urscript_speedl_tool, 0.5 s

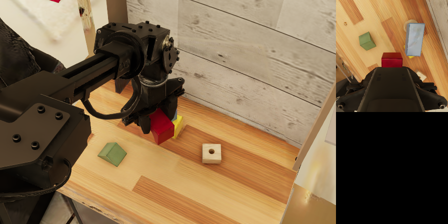R -19 536 352, -1 100 -2, 82 2 57, 29. Camera 636, 0 83 56, 100 0 0

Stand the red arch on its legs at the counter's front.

speedl(in_tool([-0.104, -0.035, 0.046, 0.02, -0.01, -0.01]), a=5)
rq_move(163)
